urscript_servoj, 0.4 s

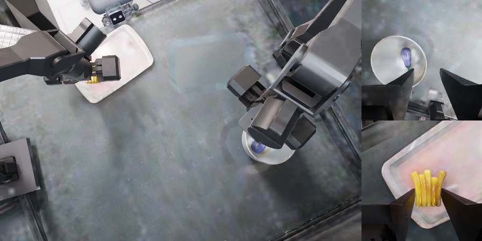R joints 32 107 61 -38 -6 -46, -160 -118 22, -14 4 -99, 32 95 -1, 40. L joints 24 73 65 -73 0 11, 125 221 149, 8 -12 -99, -93 -37 -3, 44. Camera 144 35 749, -12 4 -99, 38 92 -1
servoj([0.5606, 1.8756, 1.0706, -0.6710, -0.1052, -0.7977]) # right
rq_move(137) # right
servoj([0.4164, 1.2757, 1.1326, -1.2785, -0.0029, 0.1995]) # left
rq_move(126) # left

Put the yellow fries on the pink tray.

servoj([0.5575, 1.8873, 1.0680, -0.6567, -0.1065, -0.7989]) # right
rq_move(84) # right
rq_move(124) # left
